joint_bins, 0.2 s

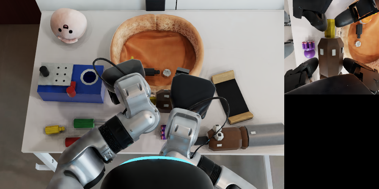R joints -30 -8 50 -1 -93 73 44, 322 -46 88, 20 13 -97, 98 -1 20, 49, tips -17 55 129, -18 113 126, -50 44 58. L joints -50 6 -47 16 85 78 -78, 321 32 95, -24 -32 -92, 94 17 -30, 17, tips 8 72 122, 10 95 128, 46 41 54. Camera 1 3 849, 40 4 -92, 3 -100 -3

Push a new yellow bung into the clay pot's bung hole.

128 128 129 126 130 124 128 5 128 128 128 128 128 128 128 128 128 128 126 128 129 127 129 131 109 129 124 129 129 131 129 128 128 128
